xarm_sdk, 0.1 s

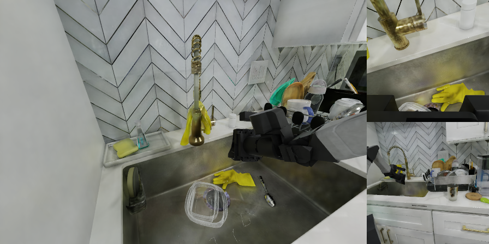R 394 417 258, 72 47 -51, 42 -88 -21, 30. Camera -33 471 600, 86 27 -44, 28 -96 -5
arm.set_servo_cartesian([394.1, 417.0, 257.9, -157.5, -56.4, 6.6])
arm.set_gripper_position(348)

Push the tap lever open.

arm.set_servo_cartesian([430.9, 404.6, 297.2, -173.0, -70.6, 31.2])
arm.set_gripper_position(347)
